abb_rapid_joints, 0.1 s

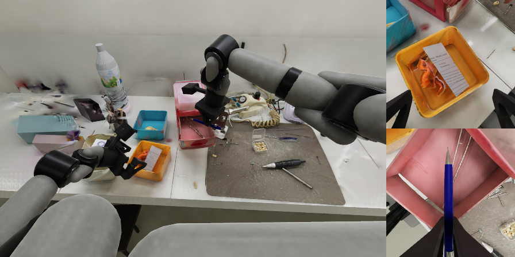R joints -52 9 -48 -83 37 90 -18, 521 10 205, 3 13 -99, 78 -62 -5, 9. L joints 33 62 28 -138 31 39 -39, 439 251 129, 50 -50 -71, -71 -71 0, 89. Torso joints 696. Base. Camera 65 60 647, 70 0 -72, -1 -100 -1
T_ROB_R: MoveAbsJ [-52.1,9.0,-48.1,-82.6,36.6,89.5,-17.6], vmax, fine, tool0;
T_ROB_R: g_MoveTo 8.8;
T_ROB_L: MoveAbsJ [33.5,62.5,28.2,-137.9,31.1,38.6,-39.5], vmax, fine, tool0;
T_ROB_L: g_MoveTo 89.0;
Set_torso [696.1];
Set_base [0.0,0.0,0.0];

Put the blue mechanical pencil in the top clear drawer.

T_ROB_R: MoveAbsJ [-49.6,2.4,-44.6,-73.9,43.3,89.5,-4.0], vmax, fine, tool0;
T_ROB_R: g_MoveTo 0.0;
T_ROB_L: g_MoveTo 88.9;
